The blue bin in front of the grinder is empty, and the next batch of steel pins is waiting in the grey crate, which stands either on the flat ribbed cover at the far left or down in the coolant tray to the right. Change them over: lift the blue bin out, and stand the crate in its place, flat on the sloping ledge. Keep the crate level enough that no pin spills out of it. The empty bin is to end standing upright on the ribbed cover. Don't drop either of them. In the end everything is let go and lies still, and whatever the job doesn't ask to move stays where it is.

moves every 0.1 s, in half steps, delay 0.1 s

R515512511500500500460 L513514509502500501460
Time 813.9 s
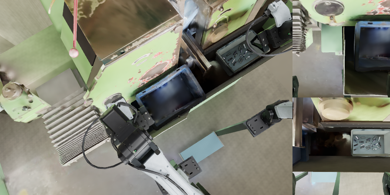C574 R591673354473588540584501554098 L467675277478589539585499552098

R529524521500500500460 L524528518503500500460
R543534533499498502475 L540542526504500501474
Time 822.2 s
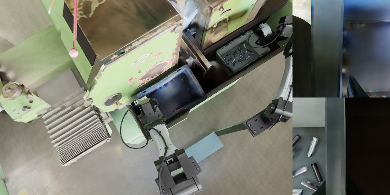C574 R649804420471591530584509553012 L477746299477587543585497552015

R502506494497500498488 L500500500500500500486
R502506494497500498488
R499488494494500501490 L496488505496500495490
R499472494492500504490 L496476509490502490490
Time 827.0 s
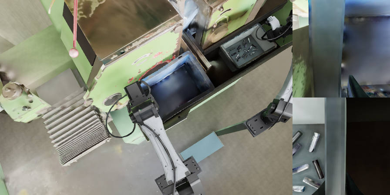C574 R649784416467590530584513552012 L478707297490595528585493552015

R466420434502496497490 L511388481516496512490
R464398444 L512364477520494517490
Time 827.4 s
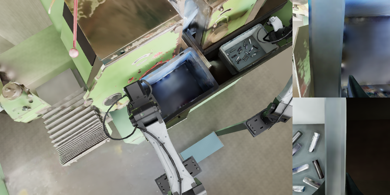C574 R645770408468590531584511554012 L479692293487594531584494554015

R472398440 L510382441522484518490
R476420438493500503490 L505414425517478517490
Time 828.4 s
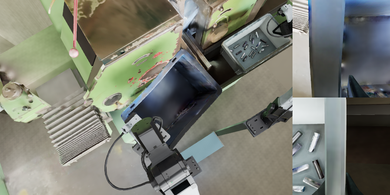C574 R635729393468589532583510556012 L480666264463584540566494575015

R477434481 L460510422496472502490
R480426490 L459512426496476499490
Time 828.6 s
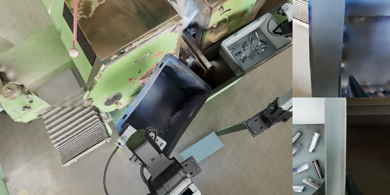C574 R632723390467590529582512556012 L476665255456583534554494584015

R483422493 L459514434497480498490
R483422493 L457514440497484498490
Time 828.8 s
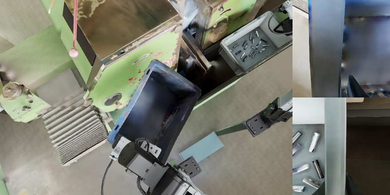C574 R630717388467590530582512556012 L472666250454583530547494588015

R481424492 L456512444498488496490
R481428492 L454512447499488494490
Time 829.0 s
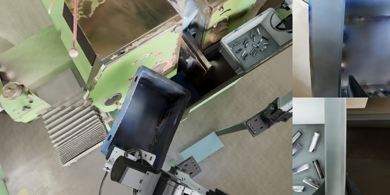C574 R628710387467589530582512556012 L469666243452584526540495592015

R475432490 L451510448499488494490
R469434488 L450502449501488498490
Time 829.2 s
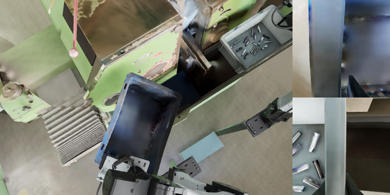C574 R626703385467589530582512556012 L464667237452585521533495594015

R466438485 L452500451503488500490
R455448480501504498490 L450500449503486500490
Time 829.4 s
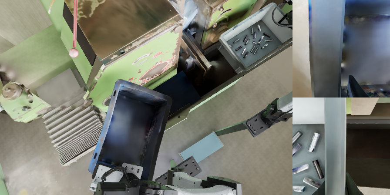C574 R623697383467589530582511556012 L460667232452586518526495596015

R448460477 L444500448503484500490
R443470474 L444500448503482500490
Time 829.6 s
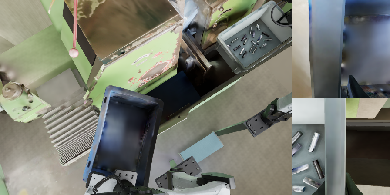C574 R618692381467589532582510557012 L456667227451586515520495598015

R438488470496506502490 L444500445503480500490
R435506468493508503490 L445502443503478500490
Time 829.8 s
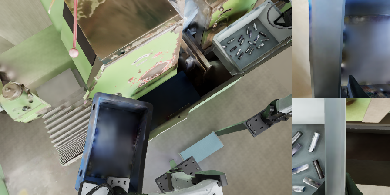C574 R611686377467588533581509558012 L451667220451586511512495599015

R436518469492508501490 L445500443502478501490
R435524471491510499490 L445502443503476500490
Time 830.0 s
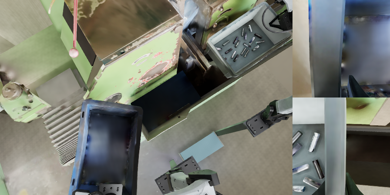C574 R604685373466588534581509559012 L446667215450586507506495600015

R434524475491510499490 L443504442501474498490
R436520476494512498490 L443504439501470498490
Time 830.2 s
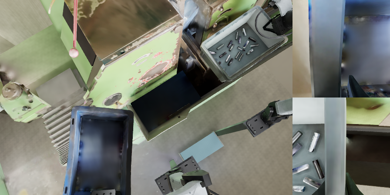C574 R599685370466588533580509559012 L443667212450586506502494600015

R436518476493512500490 L440510447502466497490
R435518478494512498490 L438514456504464495490
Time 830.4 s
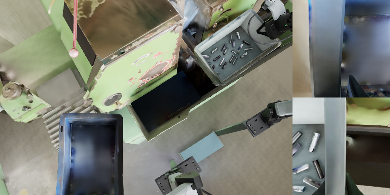C574 R593685366465588533580509559012 L437667207450587502495495600015

R435518481496512499490 L435516463504462495490
R434518482496514499490 L434524485502462494490
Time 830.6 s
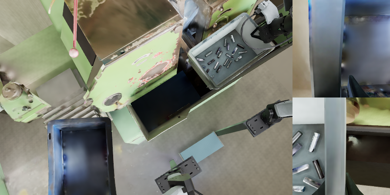C574 R586684363465588532580510560012 L432668204452588499486494599015

R434514482497514498490 L437528506502462494490
R434512485498516499490 L439532523503464492490
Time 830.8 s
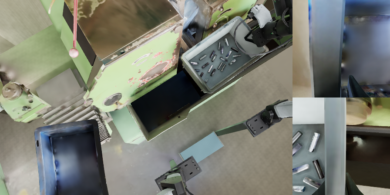C574 R580684359464588532579510560012 L427670203454589495478494597015

R433512487501516498490 L447530536505466494490
R435510488501516498490 L453530545504468495490
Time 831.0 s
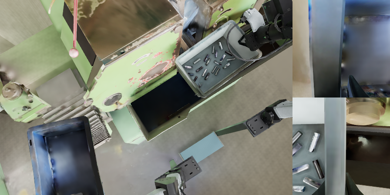C574 R572684354464588531579511560012 L421675207459591493470494595015

R435508488501516498490 L459530550502470497490
R433506491503516500490 L463528555502474497490
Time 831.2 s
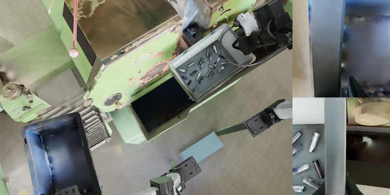C574 R568684351464588530579512560012 L418677211461592492466493594015

R427504495506518499490 L462526556501474498490
R424502500506518499490 L465524556500476497490
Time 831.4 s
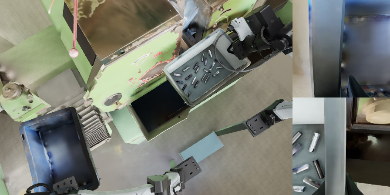C574 R561684345463588529579513560012 L415681218464593492461493592015

R419500503507518500490 L468526555500476497490
R415496508509518501490 L469526554500478497490
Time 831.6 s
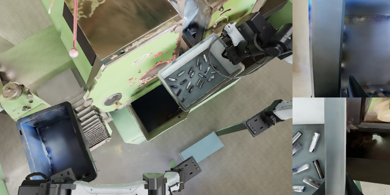C574 R557685342464589528579513560012 L412683222466594492458492590015

R415492508510518503490 L470526552498478499490
R414490510512518504490 L475518541497480500490
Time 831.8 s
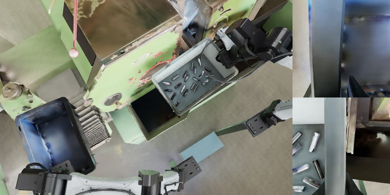C574 R551686339465590527579513560012 L410686228469595492454492589015

R419492513514518505490 L480510528496484502490
R428492517515518503490 L485502514493486503490
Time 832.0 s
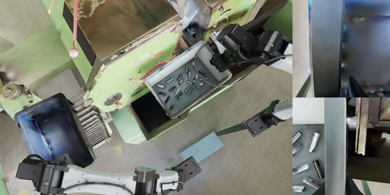C574 R546686335464590526579514559012 L408689233471595493451492587015

R438492524516516504490 L487498508492488504490
R448488531516516504490 L488496503492492504490
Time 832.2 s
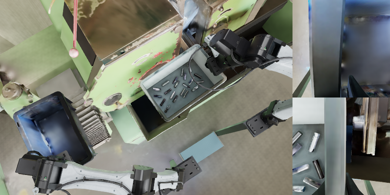C574 R541687332465590526580515558012 L407690235472596492448492585015

R453488535519516504490 L491496499492494504490
R453486535519514504490 L495494494491496506490
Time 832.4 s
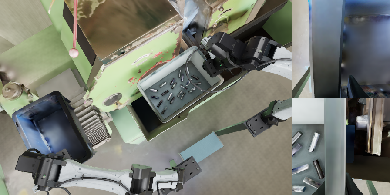C574 R539687331465590526581515557012 L407690236473596492447492584015

R455488535519512504490 L496492492491498506490
R457488536519512504490 L497490490491498506490
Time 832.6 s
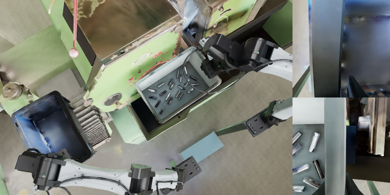C574 R537687331465590526581515557012 L407690236473596492447492584015

R459488537519512504490 L497490490491498506490
R458486538518512506490 L497490490491498506490
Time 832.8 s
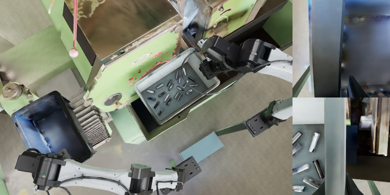C574 R536688330465590526581515557012 L407690236473596492446492584015

R458486538518512506490 L496492492491500506490
R462484539519512504490 L497492493494500505490
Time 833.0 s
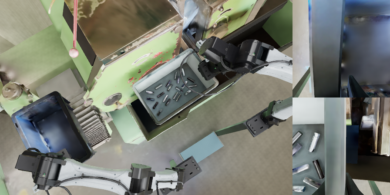C574 R535688329465590526581515557012 L406690235472596490446493584015

R467484543519510504490 L499494494
R471484543519510504490 L502496497
